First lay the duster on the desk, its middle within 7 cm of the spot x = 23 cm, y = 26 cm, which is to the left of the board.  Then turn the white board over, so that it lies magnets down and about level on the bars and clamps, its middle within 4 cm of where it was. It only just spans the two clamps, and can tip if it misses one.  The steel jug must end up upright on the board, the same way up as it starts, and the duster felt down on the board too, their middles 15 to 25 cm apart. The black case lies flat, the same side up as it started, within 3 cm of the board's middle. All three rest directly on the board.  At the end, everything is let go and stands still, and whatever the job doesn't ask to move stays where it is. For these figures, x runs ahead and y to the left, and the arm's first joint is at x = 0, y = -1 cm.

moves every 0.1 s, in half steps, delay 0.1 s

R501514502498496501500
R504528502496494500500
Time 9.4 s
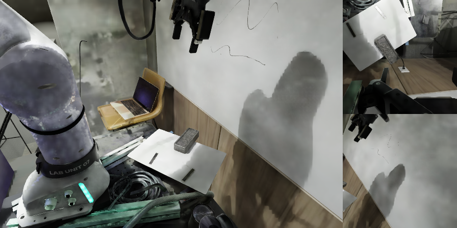C530 R503520384480596519453474584089e410446318

R505552504491488501500
R509570506487482501500
R514604508480474503500
R518628510476468503500
R522654513472462503500
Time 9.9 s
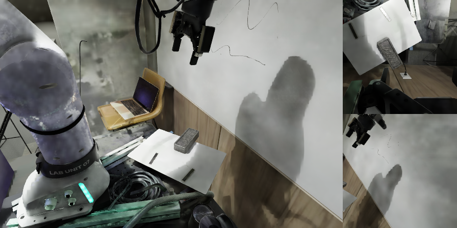C530 R504533384477597510446479581089e417444322

R524668513468458505500
R524670513466458506500
R525670515466458506500
R525656515471460506500
R525644515474462507500
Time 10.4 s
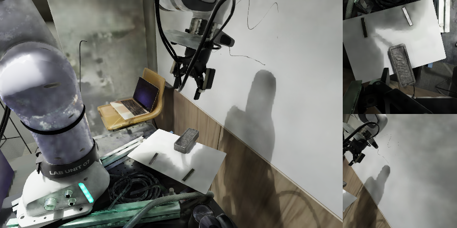C530 R506561386474596487430491571089e435441334

R527620517478466506500
R528604516480470505500
R527580517483476503500
R525564515487480501500
R523548514491484501500
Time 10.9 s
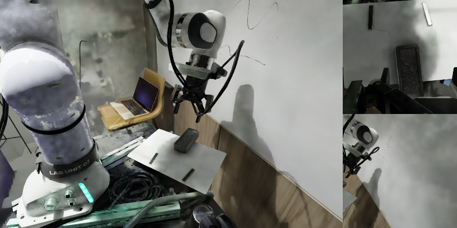C530 R508583387475592470418496557089e453444348

R519538512491488501500
R515522510495492499500
R514510508496494498500
R512502509
R511496507
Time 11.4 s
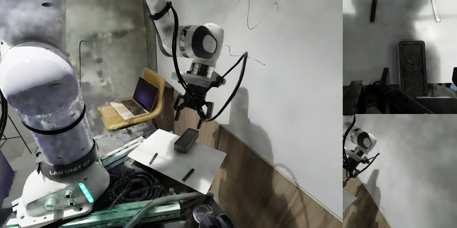C530 R510589388475590465415497553089e460447353

R510496508
R509496506
R508496505
R508496505
R508496505
R508496505
R508496505
R508498505
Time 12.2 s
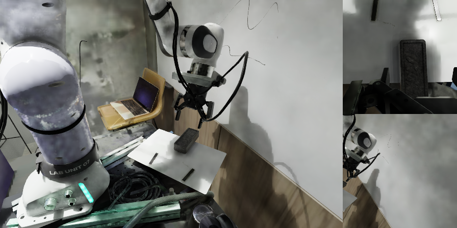C530 R510589388476591465415497552089e460447353

R504498502
hold
hold
hold
R500512500
R499524498
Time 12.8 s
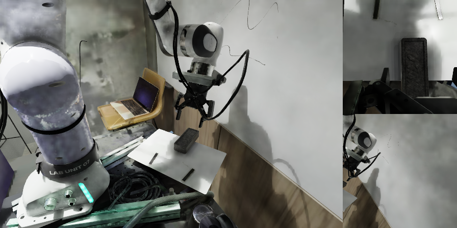C530 R511589389477591465414498552089e460447354

R497546499498498501500
R496566498
R496570498
R496568498
R498558497
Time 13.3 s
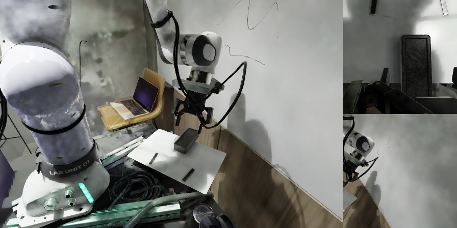C530 R510598388477590464414498550089e465450357

R501548497
R502538496
R505532497
R507520496
R507512496
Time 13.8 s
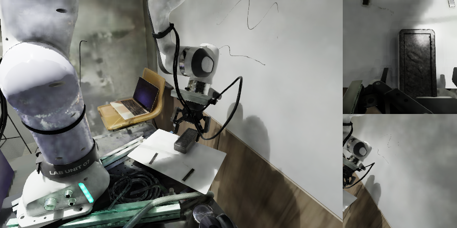C530 R509605389476590463414498550089e469453360

R507506496
R509502495
R509500495
R507500496
R505502497
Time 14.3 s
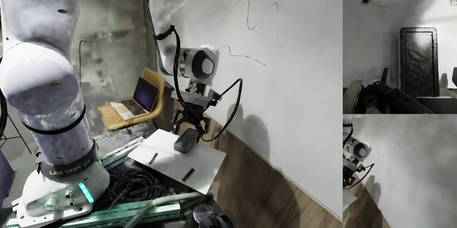C530 R510606388476590464414498550089e470454361

R502502496
R502502496
R502502496
R502502496
R502502496
R502502496
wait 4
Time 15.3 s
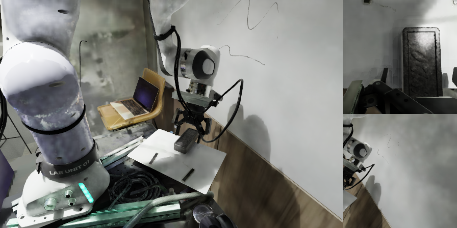C530 R510606388477590464414498551089e470454361

hold
R498498501500498500460
R500498500500498500460
R499498498500500500460
R499498498502500499460
R499498498502500499460
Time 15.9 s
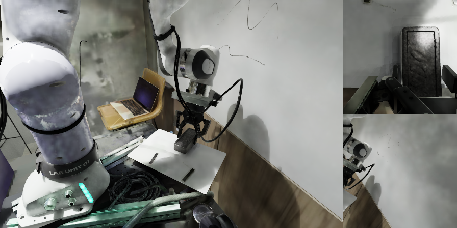C530 R510606388477590464414498550060e470454361

R499498498500500500460
R496488498500500500460
R495476499500500500460
R484458505500500500460
R471440510
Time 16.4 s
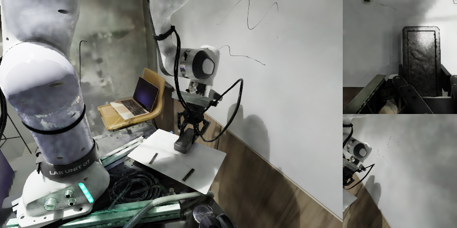C530 R511606388477590464414498550050e469453361

R441440522
R409444532
R373458545501504502490
R349470552501506502490
R335476556499508503490
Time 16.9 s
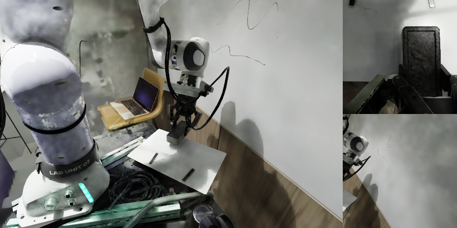C530 R501601395479591463413500550050e463450360

R333480560501508502490
R335482560501508502490
R340482560503508501490
R346484558503506501490
R352484557503506501490
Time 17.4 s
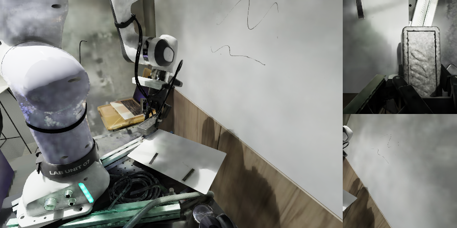C530 R471600408478590463414500551050e454448363

R363486553503506501490
R375486548503508501490
R396498540503508501490
R413512534503508501490
R437534524501506502490
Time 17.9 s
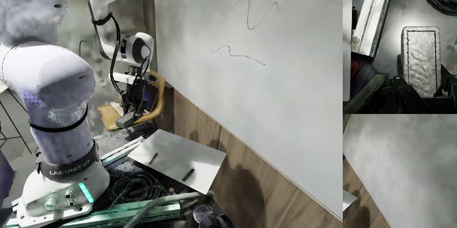C530 R447599418479591464415502553050e448448367

R454554516500506504490
R470568509499506505490
R481576507499504505490
R490572506
R497566507
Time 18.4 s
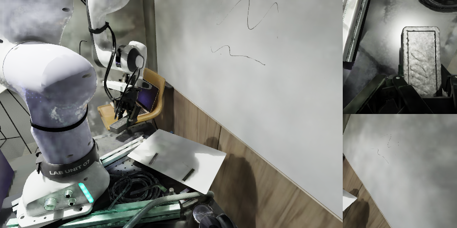C530 R441609419478591465416501554050e450452373

R498550508
R499536510
R499524510
R501518509
R501516509
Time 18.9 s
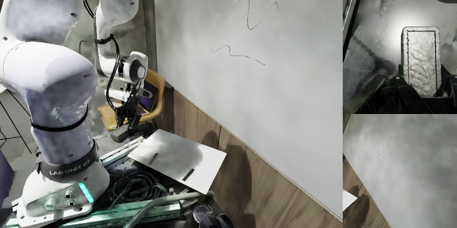C530 R441618419477590464416500554050e454457380

R501516506
R501512506
R500508504
R501502506
R500502504
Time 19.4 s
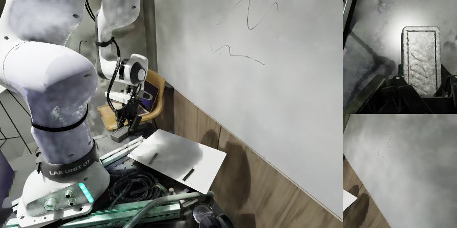C530 R441620420477591464416500554050e455459382

R500502504
R500502504
R500502504
R500502504
R500502504
R500502504
R499500503500500500534
R499500498500500500534
R499500498500500500534
R499500498500500500525
R501486497500500500516
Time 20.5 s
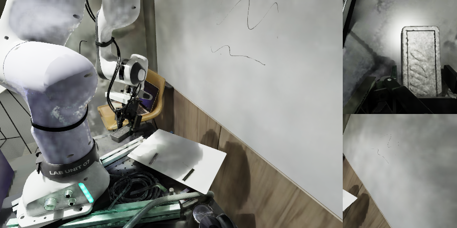C530 R441620420477591464416500555073e455459382

R501474497500500500507
R501444497
R500414496
R502382492497502499500
R504358488
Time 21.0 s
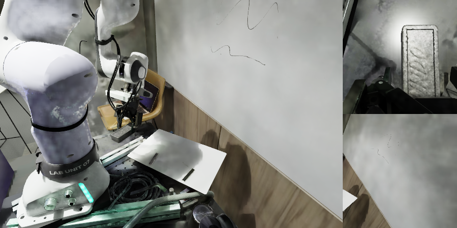C530 R442615421478591464416501554084e453456379

R523360479491508494472
R541372471485512490472
R569404463475520482476
R594432459467524476486
R625458455457530468500
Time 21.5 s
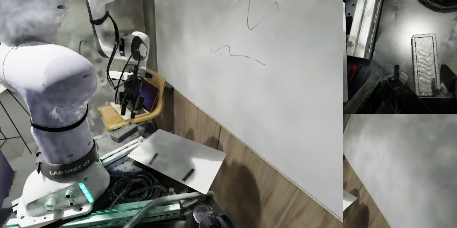C530 R449597420483589458420512559059e448449369

R642476453449534463500
R650486458444538462500
R653494463441540461500
R649500468441540461500
R647500472441538461500
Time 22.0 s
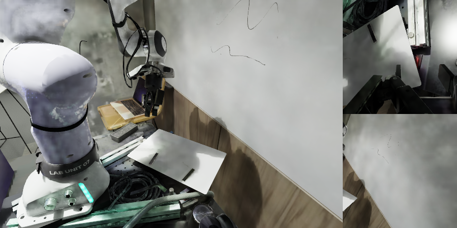C530 R480592410494574433446554564057e456456376

R634500475443536464500
R625498478447534467500
R605502483451532469500
R590506487453530472500
R561524489457528475500
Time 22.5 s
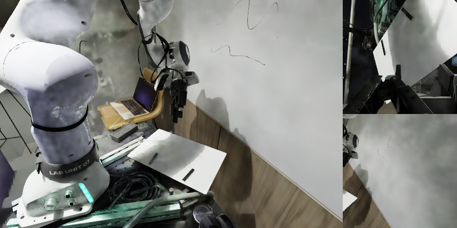C530 R503592404493554416473580553057e466470389

R541542491458526477500
R516556492461524479500
R499564494465522481500
R488560496470518485500
R481550500475518490500
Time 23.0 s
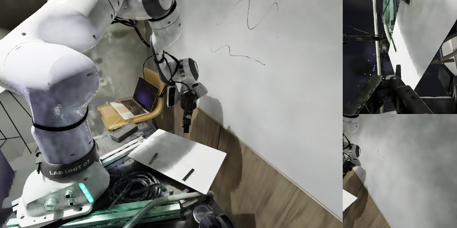C530 R511601401489535407496593535057e471489400

R480534503484516496500
R480522505488516500500
R478508506493514504500
R478498506497514507500
R476492507499512510500
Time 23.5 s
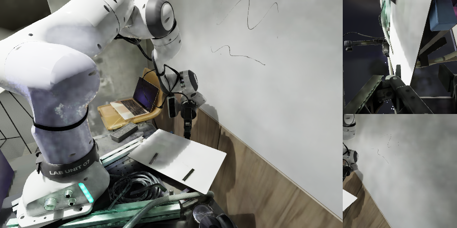C530 R512609400488526404506597525057e472502404

R475490506502512511500
R474492504502512511500
R475492501500510512500
R475492501500510512500
R475492501500510512500
R475494501500510512500
R475494501500510512500
R474494499500510512500
R474494499500510512500
R474492499500510512500
R475492501500510512500
R475492501500510512500
R475492501500510512500
R475494501500510512500
R474494499500510512500
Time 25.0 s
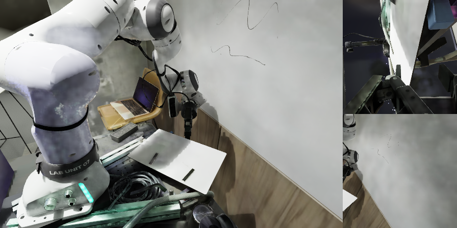C530 R512608401487526404506597525057e472503405

R481496500502508511500
R484496500501506509500
R486496499501506509500
R486496499501506509500
R486496499501506509500
R486496499501506509500
R486496499501506509500
R488496500502504508500
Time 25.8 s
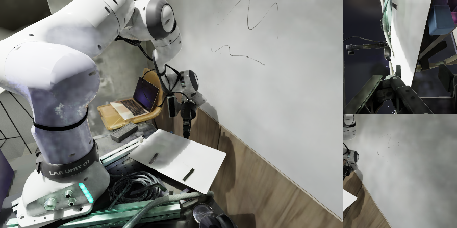C530 R510608401485525404506597525057e472503405

R493498500501504506500
hold
hold
hold
hold
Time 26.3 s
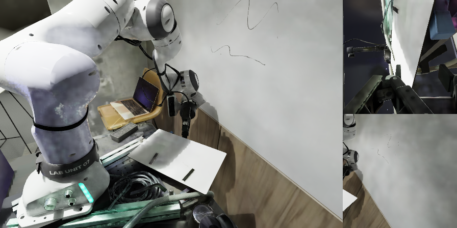C530 R509608401483525405504597525057e472503405

hold
hold
hold
hold
hold
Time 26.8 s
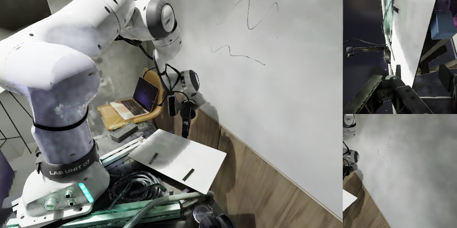C530 R509608400482525405503597525057e472503404

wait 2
R498500492498498501500
R495500484494498501500
R494502471489498502500
R493506458485498502500
R493508450480498503500
R497506448480498503500
R499504449478496502500
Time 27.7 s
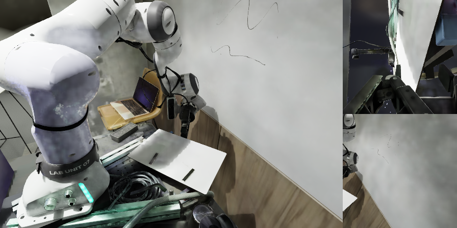C530 R507608396480519404501598519057e472505405

R501502452478494502500
R504500456476494503500
R506500456475492501500
R511500465479492501500
R514500473483492499500
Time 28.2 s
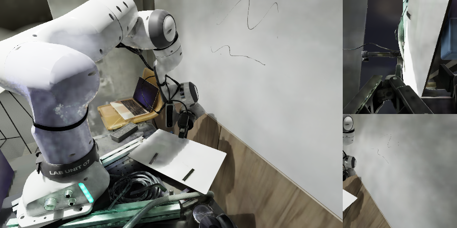C530 R504609388479506402498600506057e473510405

R517498485487492498500
R517496494492492498500
R518496499495490499500
R518494499496490498500
R518494499496490498500
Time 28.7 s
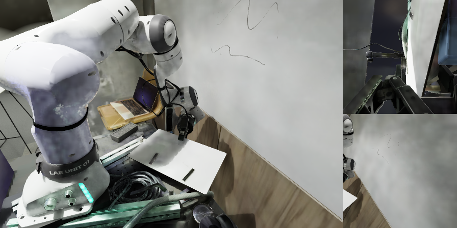C530 R504610386478501402498600501057e473513406

R518494499496490498500
R516496500496492498500
R516496500496492498500
R515496498496492498500
R515496498496492498500
R515496498496492498500
R515496498496492498500
R515496498496492498500
R515496498496492498500
R512498497497492499500
R509498499497494499500
R506500499
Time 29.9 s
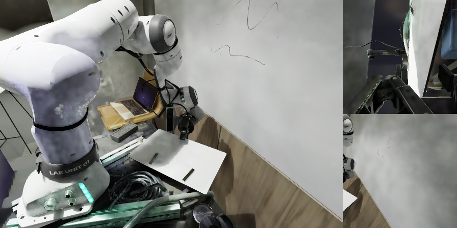C530 R506609386481500402498600500057e473513406

R504500500
R504500500
hold
hold
R502500499500498500460
R502500499500498500460
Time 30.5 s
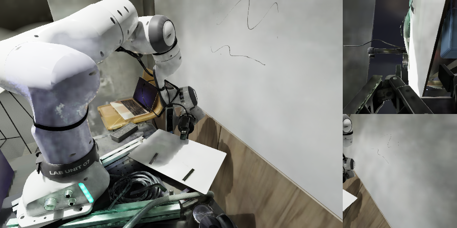C530 R506609386482500402499600500053e473514406

R502500499500498500460
R502500499500498500460
R501500497500500500467
R499500498500500500477
R499500498500500500487
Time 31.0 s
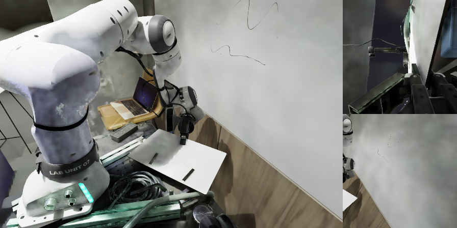C530 R506609386482499402499600499004e472513406

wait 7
R499492498
R499480498
R498448497
R495416496
R493370492509500506496
R491334489513500511496
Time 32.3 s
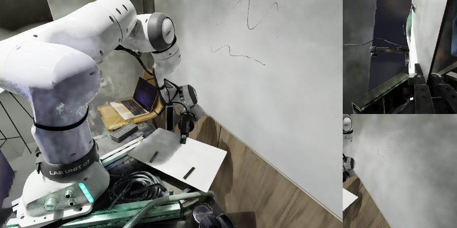C530 R507605386483499402499600500004e472509406

R487310482527502521496
R484302474539502530496
R484316465551502537496
R484336458560502541496
R483366452565502545496
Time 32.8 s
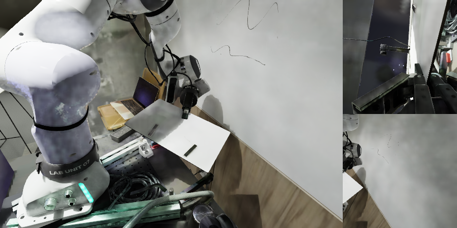C530 R507577388481514403483597517004e468482396

R481388453567504546496
R476412456567504546496
R473426463567506546496
R474440469567504546496
R474448473567504546496
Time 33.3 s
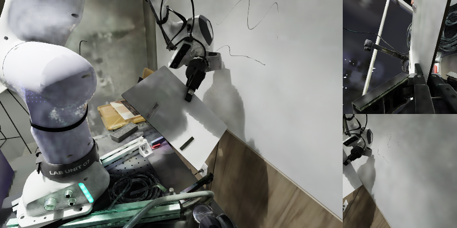C530 R508558382471543415457574552004e464457374

R477456477566506544496
R478462479566506544496
R480470482566506544496
R482474483566506544496
R484482486566506544496
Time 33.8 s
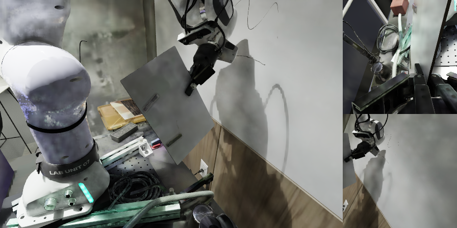C530 R507551379451562439441528575004e461449359

R487486487566508544496
R488494488564508543496
R489498490564508543496
R490502492564508543496
R491506494563508546496
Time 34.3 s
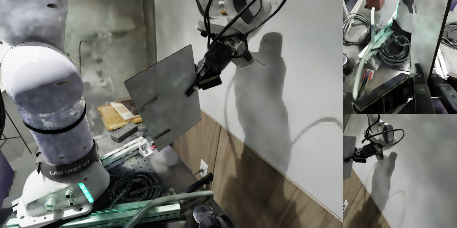C530 R507551376433565463440483578004e463448353

R494514494562506549496
R497518495561506550496
R502526499561506550496
R507530500561506550496
R511538503562506551496
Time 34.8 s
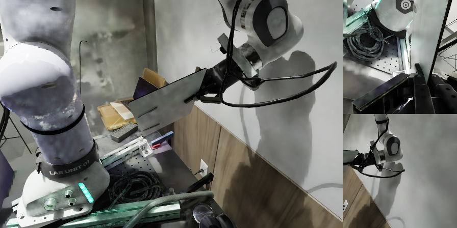C530 R506556373416553487452439563004e473453351

R515544502562506551496
R518556503560506552496
R519566505560506552496
R520584506560506552496
R523598507559506551496
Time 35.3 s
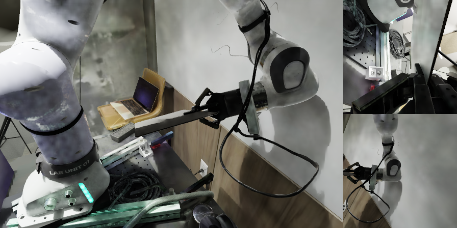C530 R506568371404527504476409534004e491468353

R524608509553506545496
R527612509544504539496
R526604512533504531496
R527592514526504524496
R527572514517504516496
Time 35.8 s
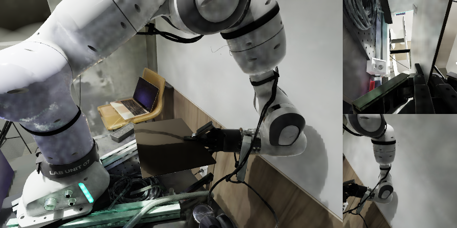C530 R507591369400503508497400508004e508495351

R527556514511504510496
R526534512507504508496
R523518512504504507496
R518500510504504507496
R515490510503506505496
